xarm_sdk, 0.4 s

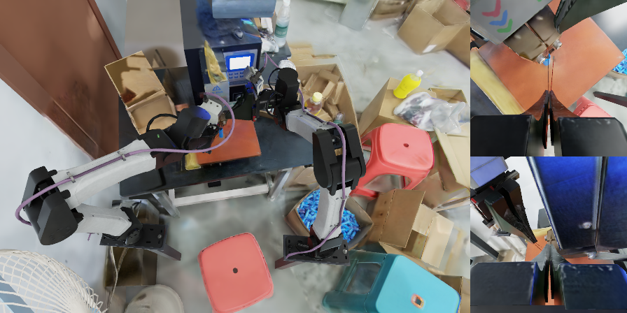R 358 14 213, -26 97 0, 93 25 -27, 0. L 293 65 168, 70 -35 -62, -44 -90 0, 1. Camera -121 -33 861, 45 2 -89, 8 -100 1
right.set_servo_cartesian([358.2, 14.3, 213.1, -89.8, -74.5, 14.6])
right.set_gripper_position(0)
left.set_servo_cartesian([292.8, 65.4, 168.4, 180.0, -51.9, -26.4])
left.set_gripper_position(10)

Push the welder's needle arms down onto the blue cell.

right.set_servo_cartesian([356.4, 13.2, 174.1, -92.4, -66.9, 16.3])
left.set_servo_cartesian([292.9, 65.6, 168.4, 180.0, -51.9, -26.3])
left.set_gripper_position(0)
